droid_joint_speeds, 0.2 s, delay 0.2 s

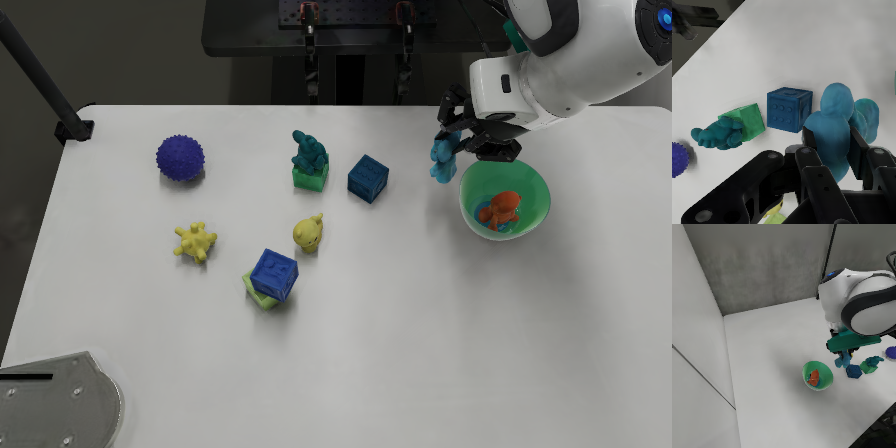R joints 20 30 -2 -114 -15 119 66, 491 109 195, -29 -35 -89, 53 72 -45, 28. Camera 956 -73 836, -46 1 -89, 2 100 0

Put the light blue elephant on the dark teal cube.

[-0.11, 0.11, -0.13, -0.01, -0.06, -0.05, -0.02, 1.00]
